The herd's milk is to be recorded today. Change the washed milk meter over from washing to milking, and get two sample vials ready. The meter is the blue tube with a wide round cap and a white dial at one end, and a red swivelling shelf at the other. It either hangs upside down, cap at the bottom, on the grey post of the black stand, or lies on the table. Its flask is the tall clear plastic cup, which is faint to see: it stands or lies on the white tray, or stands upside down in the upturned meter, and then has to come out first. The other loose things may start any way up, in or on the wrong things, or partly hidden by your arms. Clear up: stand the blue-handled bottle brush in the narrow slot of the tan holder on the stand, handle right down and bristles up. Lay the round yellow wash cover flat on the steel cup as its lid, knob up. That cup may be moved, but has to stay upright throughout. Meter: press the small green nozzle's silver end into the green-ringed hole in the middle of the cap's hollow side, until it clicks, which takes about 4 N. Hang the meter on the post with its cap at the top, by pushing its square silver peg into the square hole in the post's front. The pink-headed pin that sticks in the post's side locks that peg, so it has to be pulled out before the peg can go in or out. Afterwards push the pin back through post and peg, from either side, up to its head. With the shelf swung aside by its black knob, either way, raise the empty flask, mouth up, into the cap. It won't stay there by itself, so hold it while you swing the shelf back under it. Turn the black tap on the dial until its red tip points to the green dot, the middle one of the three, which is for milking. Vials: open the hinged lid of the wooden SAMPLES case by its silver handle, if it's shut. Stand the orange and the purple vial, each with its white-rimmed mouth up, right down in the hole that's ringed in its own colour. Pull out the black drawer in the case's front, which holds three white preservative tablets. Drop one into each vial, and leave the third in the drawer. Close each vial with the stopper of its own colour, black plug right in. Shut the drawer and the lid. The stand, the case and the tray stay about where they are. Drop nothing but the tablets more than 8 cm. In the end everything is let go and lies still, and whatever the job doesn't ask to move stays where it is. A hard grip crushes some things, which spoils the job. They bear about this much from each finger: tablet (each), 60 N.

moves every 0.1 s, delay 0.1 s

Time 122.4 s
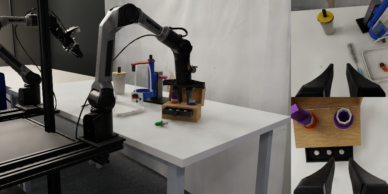C512 R539566539511597523590500456026 L417527637552575541559503419025

R502514504499500500500
R502516503
R501512501
R501511500
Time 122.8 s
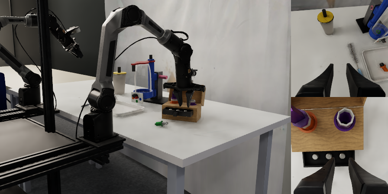C512 R539570541511597523590500457026 L417527637552575541559503419025

R501511500
R501512501
R500511501
R500511501
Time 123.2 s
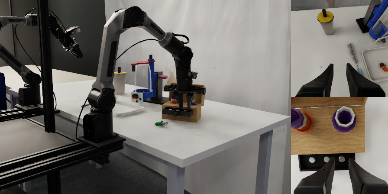C512 R540573541511597522590500456026 L417527637552575541559503419025

R500511501
R500510500
R499507499
R499504499
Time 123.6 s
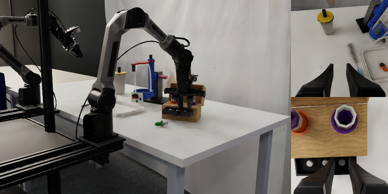C512 R540575542511597522590500456026 L417527637552575541559503419025

R499503499
R499503499
R499503498
R499502498
R499502499
R499502499
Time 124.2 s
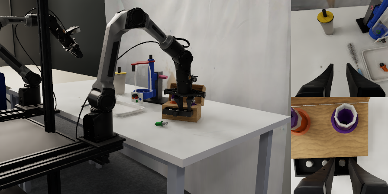C512 R540576542511597522590500456026 L417527637552575541559503419025

R499501499
R499501499
R499502499
R499502499
R499501498
R499501499
R499502498
R498503497
R498503497
R499502497
R500500499
R501499500
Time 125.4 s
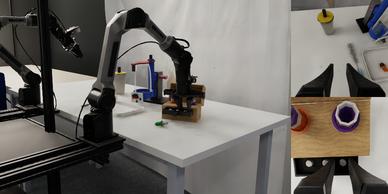C512 R540576542511597522590500456026 L417527637552575541559503419025

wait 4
R501499499500501500495
R501499500500501500495
R501499500500500500493
R500500500500500499493
R500500499500500500493
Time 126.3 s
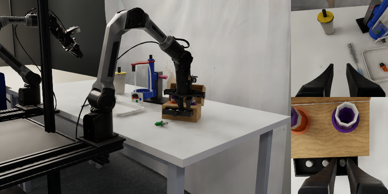C512 R540576542511597522590500456018 L417527637552575541559503419025

R500500499500500500494
R500500499500500500495
R500500500500500500495
hold
